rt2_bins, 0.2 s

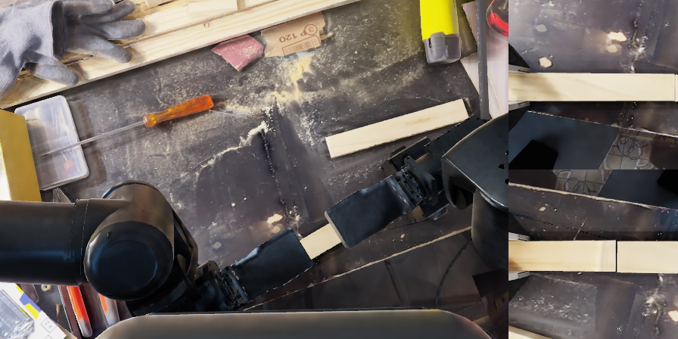R 289 -188 16, 1 1 -100, 87 50 1, 28. L 158 46 16, 8 -13 -99, -87 -49 0, 28. Camera 152 7 854, 20 0 -98, -1 -100 0

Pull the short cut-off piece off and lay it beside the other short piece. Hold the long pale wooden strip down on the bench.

0 130 125 128 128 128 128 255 128 128 128 128 128 128 255
